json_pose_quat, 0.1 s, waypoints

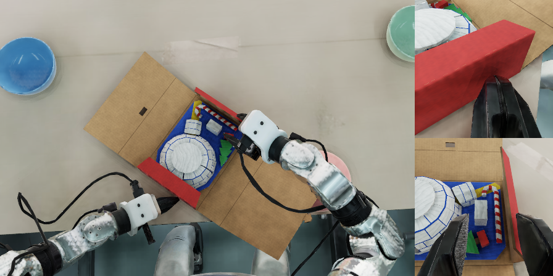R 326 -52 89, 54 66 -52, 78 -62 3, 43. L 188 77 37, 32 -84 -43, -94 -35 0, 0. Camera 140 12 826, 22 -1 -98, -5 -100 0
{"right": {"position": [0.326, -0.052, 0.089], "rotation": [0.201, -0.780, -0.388, -0.448], "gripper": 0.043}, "left": {"position": [0.188, 0.077, 0.037], "rotation": [0.302, 0.695, -0.481, 0.440], "gripper": 0.000}}

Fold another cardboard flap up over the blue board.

{"right": {"position": [0.318, -0.043, 0.073], "rotation": [0.218, -0.783, -0.390, -0.433], "gripper": 0.042}, "left": {"rotation": [0.303, 0.695, -0.480, 0.441]}}
